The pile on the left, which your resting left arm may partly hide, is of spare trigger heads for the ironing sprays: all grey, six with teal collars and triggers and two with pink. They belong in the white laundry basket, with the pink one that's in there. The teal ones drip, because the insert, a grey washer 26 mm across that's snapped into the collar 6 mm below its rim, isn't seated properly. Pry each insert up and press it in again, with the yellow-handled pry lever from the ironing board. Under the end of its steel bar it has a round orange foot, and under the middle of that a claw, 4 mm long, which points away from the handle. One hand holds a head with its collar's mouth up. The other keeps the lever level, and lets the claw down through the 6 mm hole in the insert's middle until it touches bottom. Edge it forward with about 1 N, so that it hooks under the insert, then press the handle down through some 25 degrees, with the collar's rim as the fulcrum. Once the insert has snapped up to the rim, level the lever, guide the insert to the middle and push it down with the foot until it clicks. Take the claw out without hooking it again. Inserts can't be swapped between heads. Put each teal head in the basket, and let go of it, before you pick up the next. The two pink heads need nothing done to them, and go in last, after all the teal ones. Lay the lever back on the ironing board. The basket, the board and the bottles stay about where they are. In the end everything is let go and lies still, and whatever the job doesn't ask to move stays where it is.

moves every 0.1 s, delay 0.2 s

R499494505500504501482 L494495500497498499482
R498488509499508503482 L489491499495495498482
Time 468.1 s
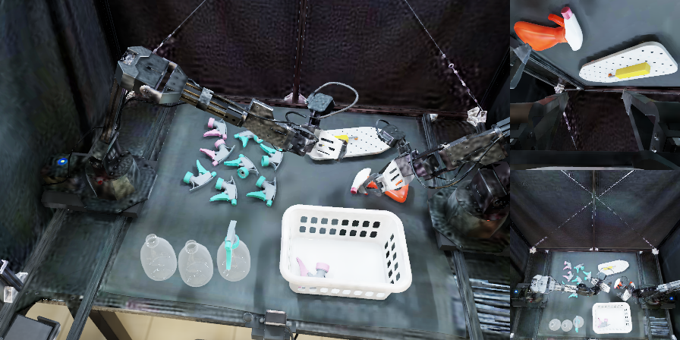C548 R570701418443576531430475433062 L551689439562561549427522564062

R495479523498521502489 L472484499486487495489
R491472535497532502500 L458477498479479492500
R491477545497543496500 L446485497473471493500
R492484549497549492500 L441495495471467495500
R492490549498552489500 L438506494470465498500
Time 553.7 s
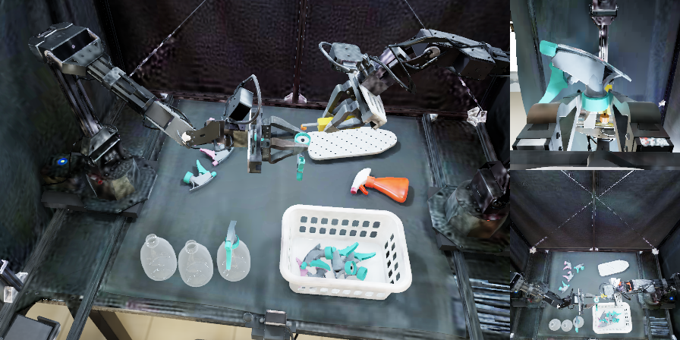C548 R532634399434575499504502400019 L526640396600500496504499600026

R502501498
hold
hold
hold
hold
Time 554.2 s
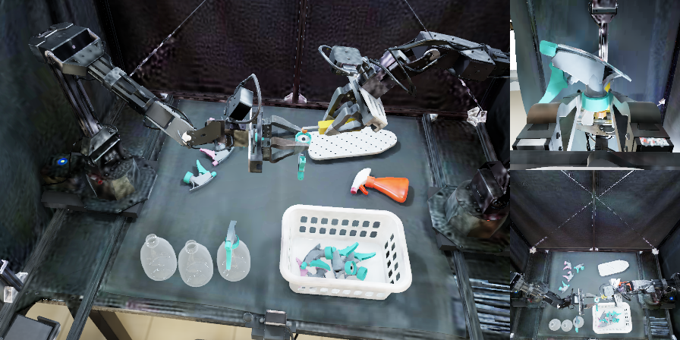C548 R532635398434575498505502400019 L526640396600500496504499600026

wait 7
R499503498
R499506494
R499507495
R499506496
R499506499
R499505500
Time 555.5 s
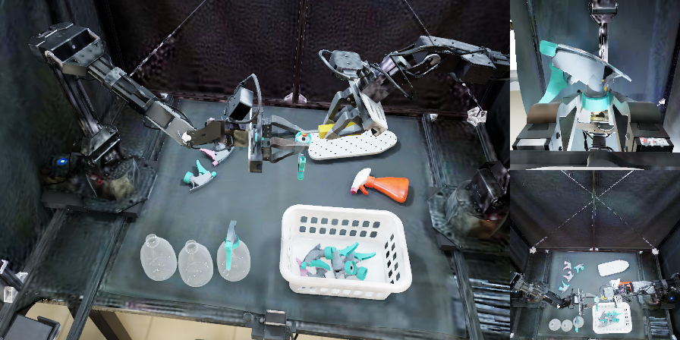C548 R532637397435576498505502400019 L526640396600500496504499600026

R499503500
R499503500
R499502500
R499503500
R499503500
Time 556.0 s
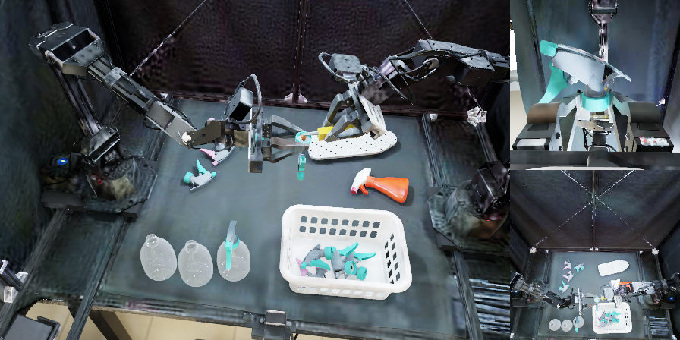C548 R532638397434575498505502400019 L526640396600500496504499600026

R499502500
hold
R499502501
hold
R499502501
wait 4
R498501500
R498501500500500502490
R498501500500500504490
R499502500500500505490
R499504500500500508490
R499505501500500511490
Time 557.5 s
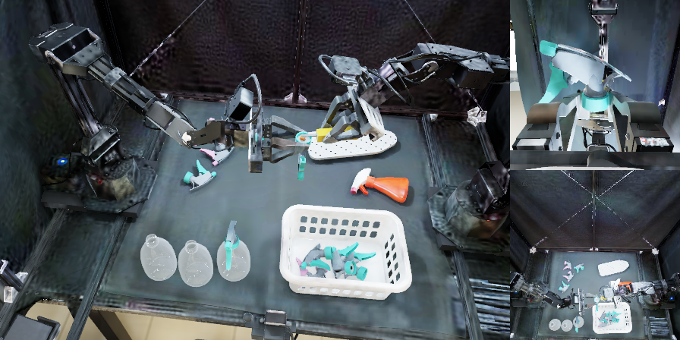C548 R531639397432573498505502400019 L526640396600500496504499600026

R499505501499501513490
R499504501499501514490
R499504502499501515490
R499503501499500515490
R499503501499500514490
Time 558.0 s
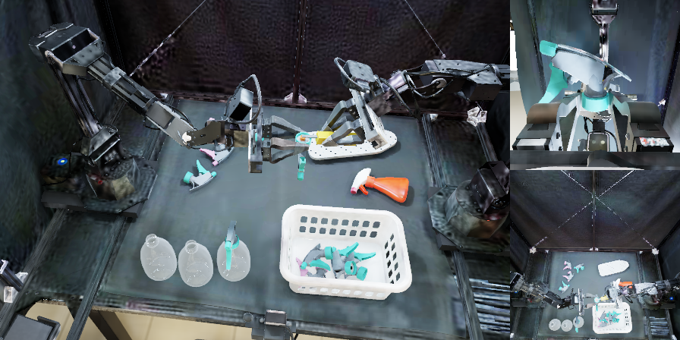C548 R531640397420561497505502400019 L526640396600500496504499600026

R499504502499500513490 L500500502
R499503502499501512490 L500500503
R499502503499501511490 L500499503
R500502502499501509490 L500499502
R501503502499500507490 L500499502
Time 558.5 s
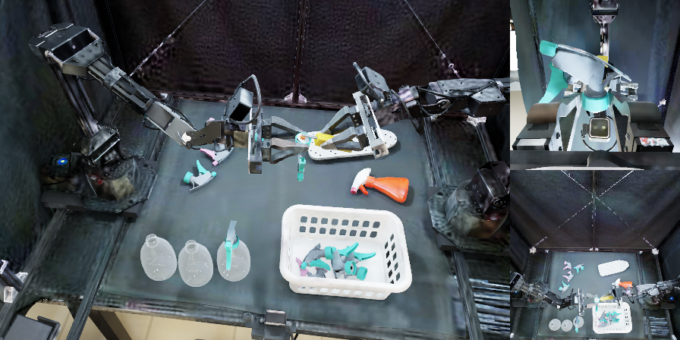C548 R531641396410543497505502400019 L526640395600500496504499600026

R501502502499500504490 L500499502
R501502502 L500499502
R501502502
R501502502
R501502503
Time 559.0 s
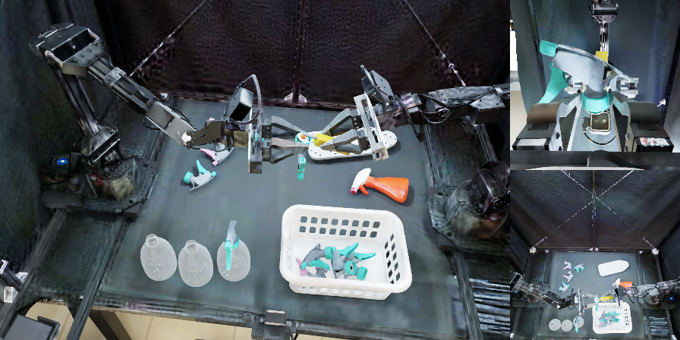C548 R531642396407535496505501400019 L526640396600500496504499600026

R501502502
hold
hold
hold
hold
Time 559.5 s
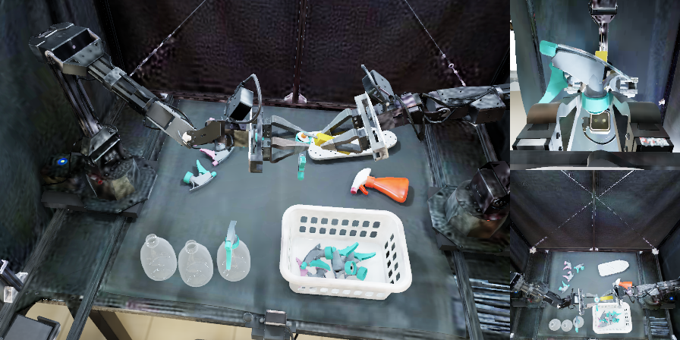C548 R531642397406535496505501400019 L526640396600500497504499600026

R501498501501501493490
R503495501501501485490
R503491499501500480490
R502490498501500478490 L500499498
R501489498501500479490 L499500498
R501489498502499480490 L499500498
R500491498501499486490 L499500498
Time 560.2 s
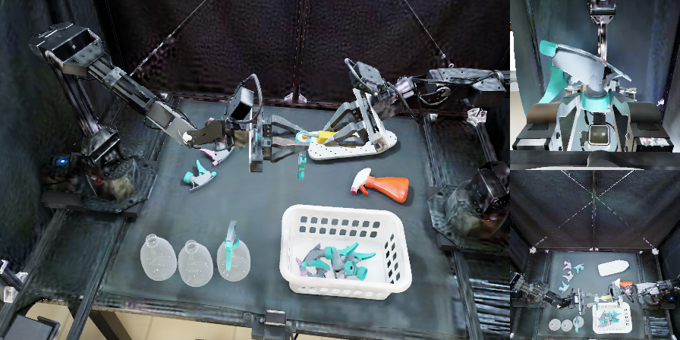C548 R532641398420560498503501400019 L526640397600500497503499600026

R500494498501499491490 L499500498
R500496498500500496490
R500498497
R500499498
R500499498
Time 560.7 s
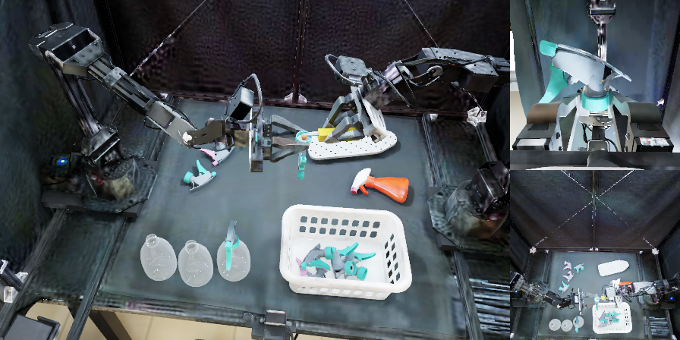C548 R532639398429571499504502400019 L526640397600500497503499600026

R500500497
R500499498
hold
R500499498
R500500497
R500500498
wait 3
R500499499
R500497499
R500497499500499501490
R499495499
R499493500
R499492500500500502490
R498491500
R498491500
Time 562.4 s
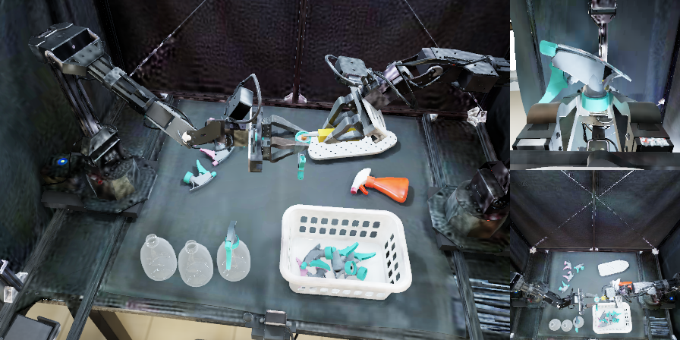C548 R532639397430571498504502400019 L526640396600500497503499600026

R499492500 L501502500
R499492500 L501502500
R499493500 L501502500
R499493500
R499493500
R499493500 L501502500
R499494500 L501502500
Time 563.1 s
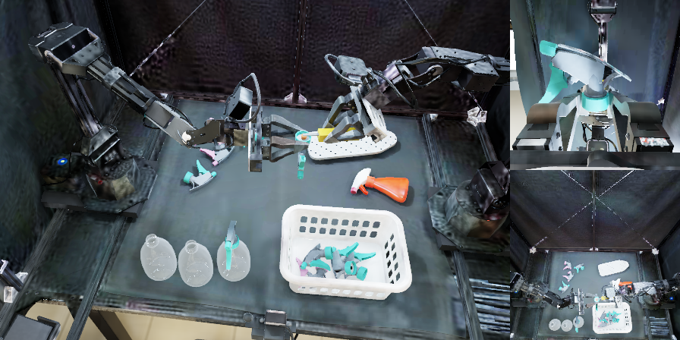C548 R532639397430571498504502400019 L526640396600500497503499600026

R500496500
R500498500
hold
hold
hold
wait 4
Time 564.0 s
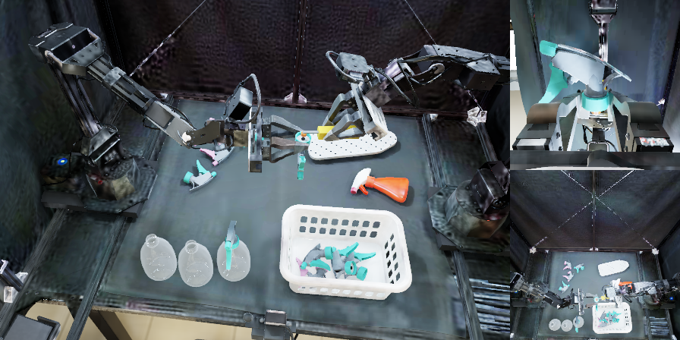C548 R532637397428570498504502400019 L526640396600500497503499600026

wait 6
R500494500
R500487500
R505473510500503500490 L504505497498502502490
R509466520500505500490 L508511493497505504490
R520474543500512499490 L518525487495512511490
R529484563499519499490 L526536483494516516490
R535491573499523499490 L532548479495517523490
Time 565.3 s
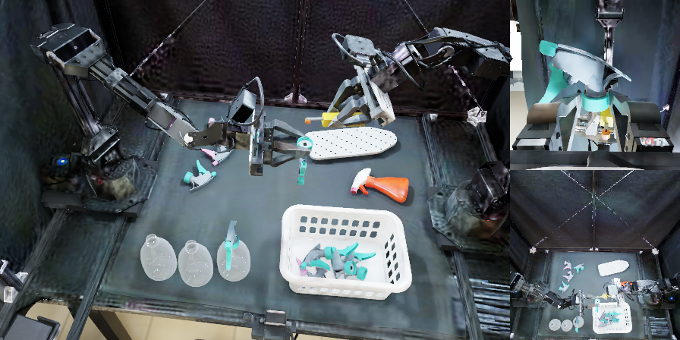C548 R535628402429570502499501400019 L528644392599505489511503599026

R537494573499524499490 L535553476496516527490
R535499567499523497490 L536555473499512529490
R532502561498521497490 L536553476503508529490
R520503538498513498490 L524534486503503519490
R513503524499509498490 L525535487508498517490
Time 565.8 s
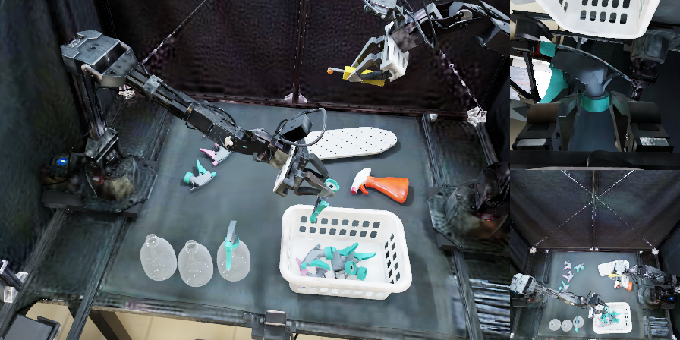C548 R549623431433570524466500406019 L543667379584542466528520594026

R509503516499506498490 L532541483511494519490
R506502513500504498490 L537551478515489518490
R505502510500503499490 L536554475517486514490
R502502505 L533551480515485506490
R501501504 L531548486513485501490
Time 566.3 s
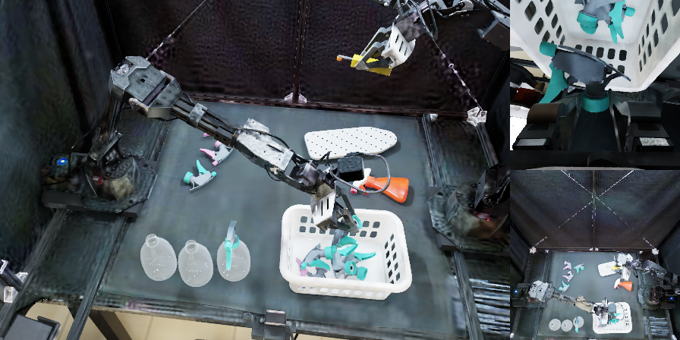C548 R553624438436572529458500409019 L558690372571569485509512599027

R501501504 L524532495509489498490
R501502504 L517520500505493497490
R501502504 L510508502502496498490
R500502502 L505505503
R500502501 L502501502
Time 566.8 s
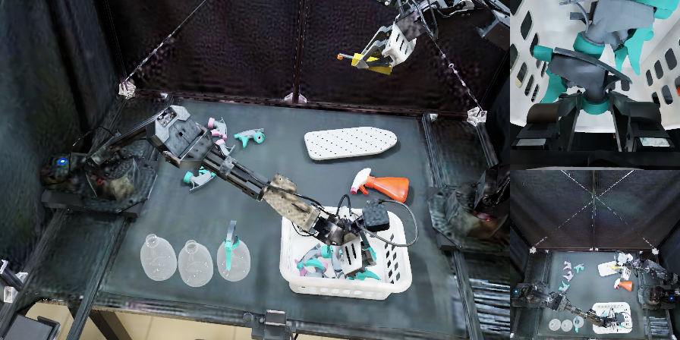C548 R554623438436571530458500409019 L567706368571570504494500600027

L501498502
L500497503
L500497503
L500496503
L500496503
L500496503
L500497503
L500497503
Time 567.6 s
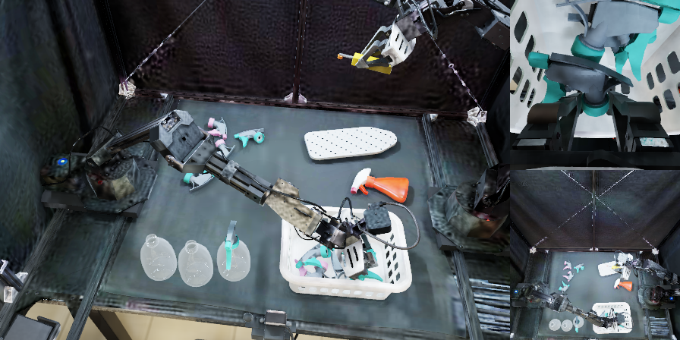C548 R554624439437571530458500409019 L567707368571570505493500600026

L500497501
L500497502
L500497502500500499519
L500497502500500499519
L500497501500500500516
L502493500
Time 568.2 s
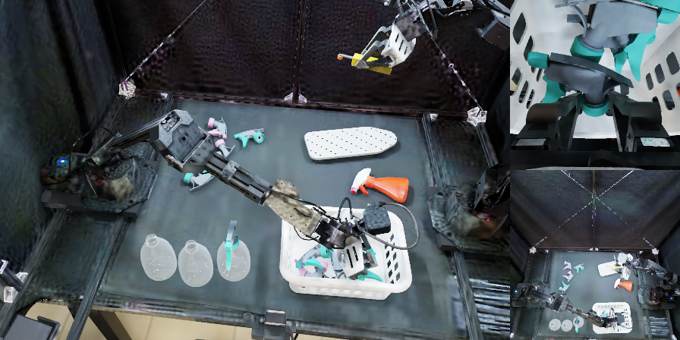C548 R554624439437572530458500409019 L567708369571570505493499600041

L502493500
L502494499
L503494499
L500487499501501499500
L495481498503503499500
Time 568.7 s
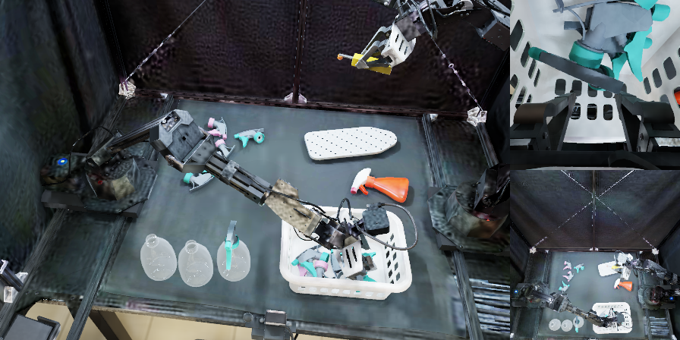C548 R554624439437572530458500409019 L567708369571571505493499600043

L486463500506506500500
L477450499510509501500
L465450512514513506500
L457457524517515511500
L456478543517515515500
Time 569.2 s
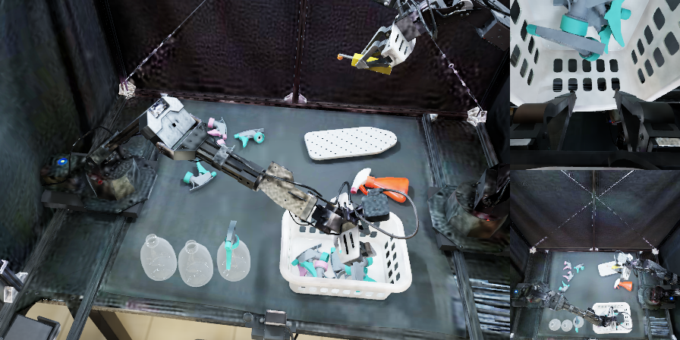C548 R554624439437572530458500409019 L563694372571570506501490599043

L459497557516513518500
L463511570514512519500
L464516574513511520500
L463516572510511520500
L462517568507511519500
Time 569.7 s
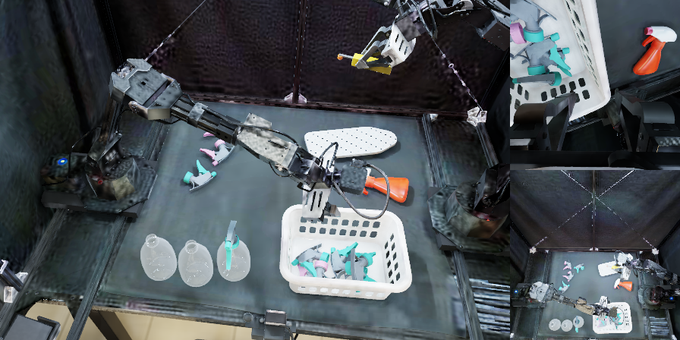C548 R554624439437572530458500409019 L545685396555583511532467589043

L461517568505511518500
L461518568503510518500
L461518568500509517500
L461519567498509516500
L462518567496508514500
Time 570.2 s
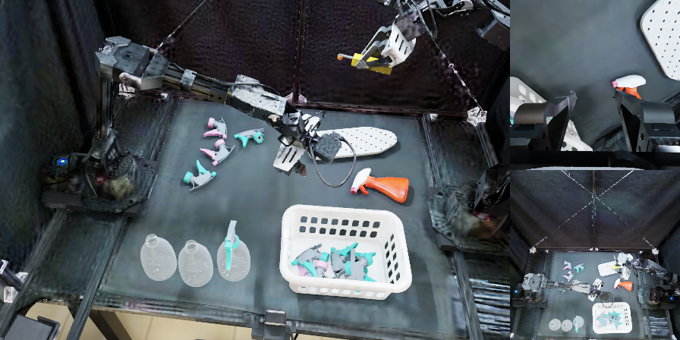C548 R554624439437572530458500409019 L531688427536593511557469576043

L462519566495508512500
L462519565493507510500
L462519565492506509500
L462524563490506507500
L462530561488506507500
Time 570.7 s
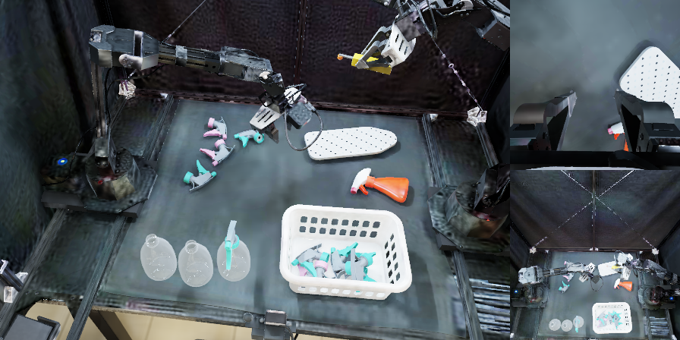C548 R554624439437572530458500409019 L516692459523597503572481567043

L467542550487505507500
L471554539485505508500
L481548522487503507500
L488538511490502506500
L495525501494501504500
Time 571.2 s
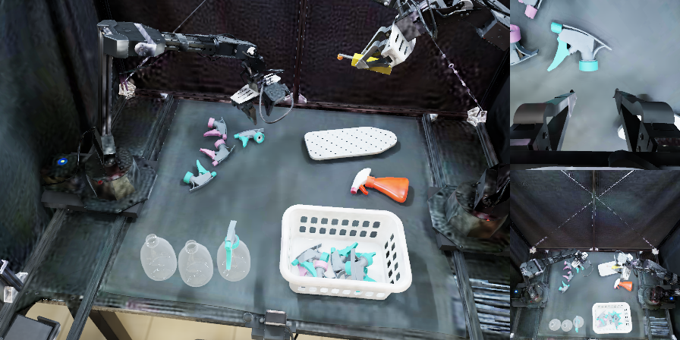C548 R554624439437572530458500409019 L503704483516598488579495561043

L498518495495501503500
L498513495496500502500
L498512495496500502500
L498512495497499502500
L498512494497499503500
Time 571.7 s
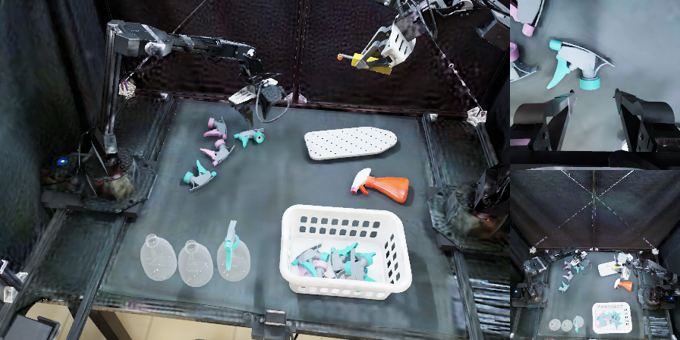C548 R554624439437572530458500409019 L503707484515598485580497560043

L498510495497499503500
L499506496
L499504497
hold
hold
